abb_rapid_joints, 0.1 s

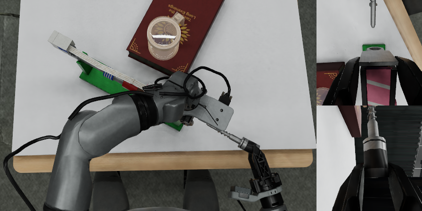R joints 31 -33 7 17 -71 -21 -59, 165 -236 110, 97 25 0, 0 -1 100, 26. L joints -107 6 -105 26 -54 27 -52, 251 -96 165, -12 -22 -97, -85 52 -1, 42. Camera 125 -11 952, 18 -1 -98, -4 -100 0
T_ROB_R: MoveAbsJ [31.0,-32.9,7.0,17.5,-71.3,-21.4,-58.8], vmax, fine, tool0;
T_ROB_R: g_MoveTo 25.9;
T_ROB_L: MoveAbsJ [-107.1,6.1,-104.9,26.3,-53.6,27.3,-52.5], vmax, fine, tool0;
T_ROB_L: g_MoveTo 41.5;

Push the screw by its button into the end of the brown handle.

T_ROB_R: g_MoveTo 0.0;
T_ROB_L: MoveAbsJ [-106.8,6.7,-105.2,26.1,-53.3,26.8,-52.7], vmax, fine, tool0;
T_ROB_L: g_MoveTo 0.0;
